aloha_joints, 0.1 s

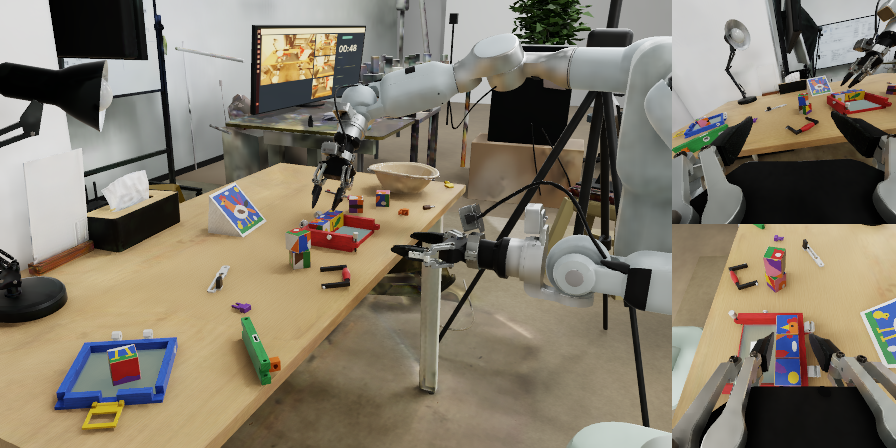R joints 29 76 -96 28 79 4 -71, 683 -27 76, 1 70 -71, 100 -1 0, 51. L joints 104 -85 -32 -132 2 0 -1, 413 217 115, 100 -2 -3, -3 -99 -10, 98. Camera 121 1120 484, 40 -86 -33, -91 -42 0
[1.814, -1.486, -0.554, -2.304, 0.027, 0.006, -0.010, 1.00, 0.504, 1.329, -1.681, 0.487, 1.375, 0.074, -1.247, 0.52]

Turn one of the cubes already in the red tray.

[1.814, -1.486, -0.554, -2.304, 0.027, 0.006, -0.010, 1.00, 0.503, 1.330, -1.681, 0.488, 1.375, 0.073, -1.245, 0.51]
